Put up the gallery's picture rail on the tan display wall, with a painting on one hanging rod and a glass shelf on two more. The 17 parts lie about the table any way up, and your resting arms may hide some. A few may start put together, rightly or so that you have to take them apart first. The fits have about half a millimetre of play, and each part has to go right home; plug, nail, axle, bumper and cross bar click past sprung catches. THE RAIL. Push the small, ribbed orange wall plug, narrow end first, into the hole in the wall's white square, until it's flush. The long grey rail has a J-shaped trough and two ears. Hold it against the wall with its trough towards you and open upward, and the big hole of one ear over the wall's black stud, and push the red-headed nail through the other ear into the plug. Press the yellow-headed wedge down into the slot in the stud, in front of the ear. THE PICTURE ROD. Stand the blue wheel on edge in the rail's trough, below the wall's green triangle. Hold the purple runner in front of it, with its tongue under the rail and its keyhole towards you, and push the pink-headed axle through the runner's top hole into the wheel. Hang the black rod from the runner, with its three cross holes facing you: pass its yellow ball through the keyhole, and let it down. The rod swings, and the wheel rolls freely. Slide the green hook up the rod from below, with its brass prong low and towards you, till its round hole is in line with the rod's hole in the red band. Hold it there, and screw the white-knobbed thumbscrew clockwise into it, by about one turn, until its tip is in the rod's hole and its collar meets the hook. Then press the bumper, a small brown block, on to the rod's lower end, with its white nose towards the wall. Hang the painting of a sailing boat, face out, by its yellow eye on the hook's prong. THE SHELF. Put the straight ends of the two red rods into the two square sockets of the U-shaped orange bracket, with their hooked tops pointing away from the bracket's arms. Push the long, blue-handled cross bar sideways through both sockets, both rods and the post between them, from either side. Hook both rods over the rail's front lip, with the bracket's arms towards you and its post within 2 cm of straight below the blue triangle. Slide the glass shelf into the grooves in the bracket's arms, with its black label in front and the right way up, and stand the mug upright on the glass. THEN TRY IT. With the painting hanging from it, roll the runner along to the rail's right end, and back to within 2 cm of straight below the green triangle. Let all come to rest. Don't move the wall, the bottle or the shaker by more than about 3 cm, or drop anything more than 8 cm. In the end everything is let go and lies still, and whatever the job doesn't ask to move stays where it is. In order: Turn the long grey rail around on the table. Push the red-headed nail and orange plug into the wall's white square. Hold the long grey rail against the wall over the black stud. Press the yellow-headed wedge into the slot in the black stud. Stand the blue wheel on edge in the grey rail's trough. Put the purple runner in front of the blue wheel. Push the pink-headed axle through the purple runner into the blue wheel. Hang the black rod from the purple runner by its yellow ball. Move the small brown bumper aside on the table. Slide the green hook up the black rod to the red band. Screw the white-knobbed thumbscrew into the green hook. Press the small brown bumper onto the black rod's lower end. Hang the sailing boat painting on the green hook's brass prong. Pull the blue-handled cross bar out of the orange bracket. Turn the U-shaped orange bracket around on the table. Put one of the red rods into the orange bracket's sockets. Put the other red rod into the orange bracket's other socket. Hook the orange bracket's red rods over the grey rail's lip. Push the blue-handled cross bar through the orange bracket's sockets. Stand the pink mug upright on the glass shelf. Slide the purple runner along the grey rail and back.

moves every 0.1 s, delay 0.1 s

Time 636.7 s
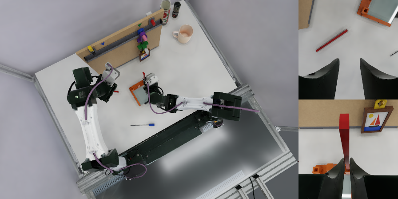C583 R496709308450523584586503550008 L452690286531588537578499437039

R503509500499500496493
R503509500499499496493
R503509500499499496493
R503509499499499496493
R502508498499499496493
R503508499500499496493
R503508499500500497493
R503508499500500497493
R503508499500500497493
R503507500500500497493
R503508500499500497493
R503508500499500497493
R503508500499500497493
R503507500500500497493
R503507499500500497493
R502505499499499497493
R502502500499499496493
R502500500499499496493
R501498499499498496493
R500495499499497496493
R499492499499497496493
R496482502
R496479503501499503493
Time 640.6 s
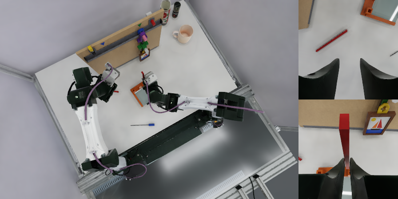C583 R495706307447525581584502554008 L452690287531588537578499437039

R503509500
R503509500
R503509499
R503509499
R503509499
R502509499
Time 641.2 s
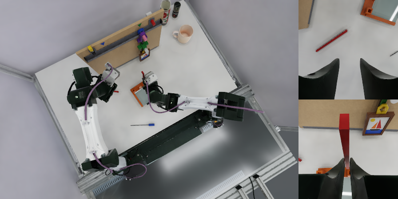C583 R495706307448525582584502554008 L452690287531588537578499437039

R502509499
R502508499
R502506499
R502504499
R502503499
R502503499
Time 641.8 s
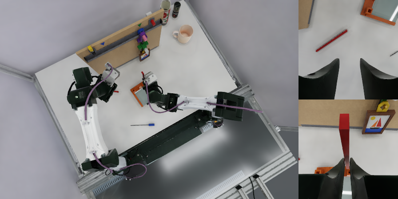C583 R495708307448526581584500554008 L452690287531588537578499437039

R501502499
hold
hold
hold
R500498500 L509505499500497497500
R500497500 L518508499500494494500
